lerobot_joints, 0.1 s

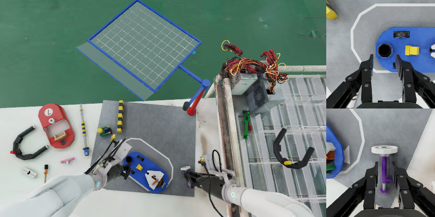R joints 91 -52 -92 62 -82 -42 92, 472 -120 29, 23 42 -88, 28 -89 -36, 22. L joints -116 68 122 -71 86 34 -102, 518 149 82, 29 -19 -94, -55 -84 0, 37. Camera 447 23 918, 34 -3 -94, 3 -100 4
{"right_j1.pos": 90.6, "right_j2.pos": -52.0, "right_j3.pos": -91.5, "right_j4.pos": 62.0, "right_j5.pos": -81.6, "right_j6.pos": -42.0, "right_j7.pos": 92.1, "right_grip.pos": 22, "left_j1.pos": -115.7, "left_j2.pos": 68.3, "left_j3.pos": 121.7, "left_j4.pos": -70.5, "left_j5.pos": 86.5, "left_j6.pos": 34.1, "left_j7.pos": -102.1, "left_grip.pos": 37}

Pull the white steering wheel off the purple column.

{"right_j1.pos": 90.3, "right_j2.pos": -52.6, "right_j3.pos": -91.4, "right_j4.pos": 61.4, "right_j5.pos": -81.5, "right_j6.pos": -41.5, "right_j7.pos": 91.9, "right_grip.pos": 21, "left_j1.pos": -115.7, "left_j2.pos": 68.3, "left_j3.pos": 121.7, "left_j4.pos": -70.5, "left_j5.pos": 86.5, "left_j6.pos": 34.1, "left_j7.pos": -102.1, "left_grip.pos": 38}
